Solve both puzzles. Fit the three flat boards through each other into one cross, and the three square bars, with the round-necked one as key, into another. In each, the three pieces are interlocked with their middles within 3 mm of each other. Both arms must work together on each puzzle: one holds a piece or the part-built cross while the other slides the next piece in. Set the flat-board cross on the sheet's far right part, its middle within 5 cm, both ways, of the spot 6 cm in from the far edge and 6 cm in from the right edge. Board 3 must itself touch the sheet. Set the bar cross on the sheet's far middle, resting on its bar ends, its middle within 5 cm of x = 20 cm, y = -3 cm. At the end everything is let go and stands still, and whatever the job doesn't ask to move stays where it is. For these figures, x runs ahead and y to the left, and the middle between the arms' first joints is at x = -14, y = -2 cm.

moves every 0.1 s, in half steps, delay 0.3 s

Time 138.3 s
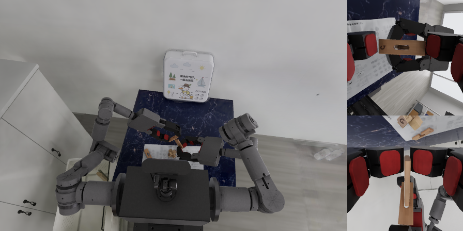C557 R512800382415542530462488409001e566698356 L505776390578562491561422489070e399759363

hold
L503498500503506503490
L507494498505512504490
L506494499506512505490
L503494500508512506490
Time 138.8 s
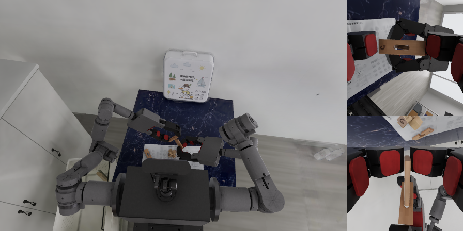C557 R512800382415542530462488408001e566698356 L505776390577563490562422488070e399757363

L501496498505508504490e493474515
L500498500e489488507
hold
hold
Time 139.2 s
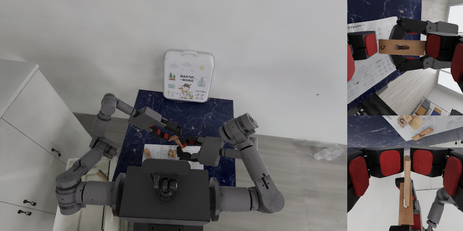C557 R512800382415542530462488408001e566698356 L507775390574566487563425479070e399753366

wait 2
L496502505
L494504508499500502490
L495502506
hold
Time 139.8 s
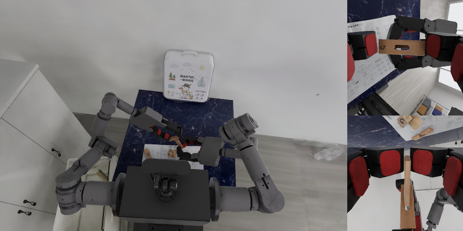C557 R512800382415542530462488408001e566698356 L506775390574566486563425479070e399751367

hold
hold
L504500495
L509500492
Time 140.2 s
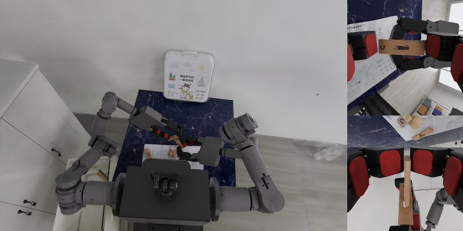C557 R512800382415542530462488408001e566698356 L506775391574566486564425480070e399751367

L510500490500502500490
L511502493
L511500496502502501490e493492505
L510494498e489488507
L505498497503500505490
L504504498504500511490
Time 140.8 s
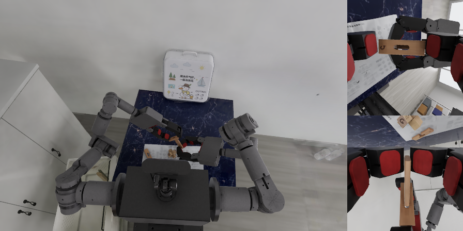C557 R512800382415543530462488408001e566698356 L508776389573567486564426479070e399750368

L504504498507502516490
L504502498509502518490
L504500498509502518490e518444520
L504500498509502520490e519438518
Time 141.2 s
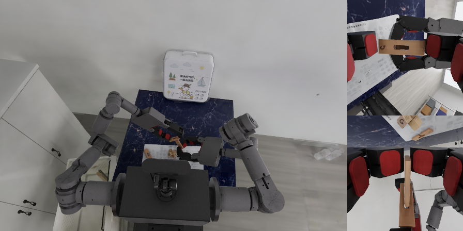C557 R512800382415542530462488408001e566698356 L508776389568572487569431477070e400744370

L506498499509504520490
L504498498509504518490
L504500498509502518490
L504500498509502520490
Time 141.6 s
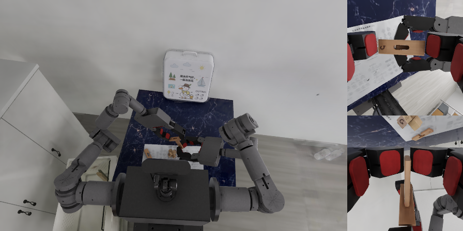C557 R512800382415542530462488408001e566698356 L509776388557582491577443471070e406734373

L504500498507502516490
L504500498505502512490
L503500500503500505490
hold
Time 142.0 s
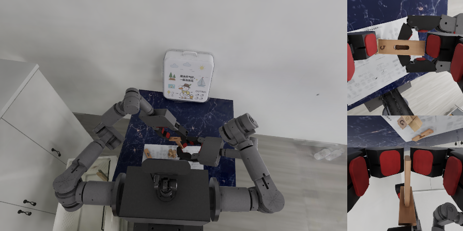C557 R512800382415543530462488408001e566698356 L510776388546589495583455467070e413724374

hold
hold
hold
L503502497
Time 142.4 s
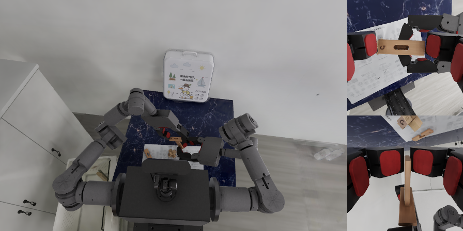C557 R512800382415543530462488408001e566698356 L510776388543590496584458466070e416722374

L505504497
L505508497
L505512497502500501490
L505516494
L508520494502502501490
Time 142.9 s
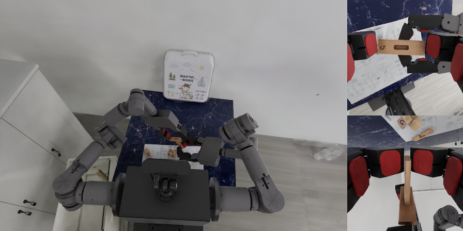C557 R512800382415543530462488408001e566698356 L510778388543590497585459467070e416723373

L508522494
L509522492e492510501
L509522492e490508502
L508520494
